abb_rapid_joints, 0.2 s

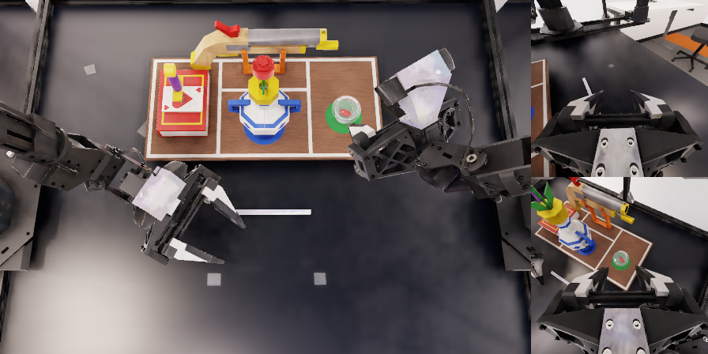R joints 1 -8 52 -67 43 111, 126 -155 112, 61 37 -70, 52 -85 0, 60. L joints 10 21 54 -133 54 167, -49 60 43, -45 -78 -42, -87 50 1, 57. Camera -131 -2 693, 27 1 -96, 0 -100 -1
T_ROB_R: MoveAbsJ [1.4,-8.5,51.9,-67.5,42.9,110.9], vmax, fine, tool0;
T_ROB_R: g_MoveTo 59.8;
T_ROB_L: MoveAbsJ [10.4,20.5,54.1,-133.0,53.7,166.9], vmax, fine, tool0;
T_ROB_L: g_MoveTo 57.4;

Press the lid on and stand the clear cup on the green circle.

T_ROB_R: MoveAbsJ [3.8,-11.6,51.9,-63.6,45.6,108.2], vmax, fine, tool0;
T_ROB_R: g_MoveTo 60.1;
T_ROB_L: g_MoveTo 57.6;
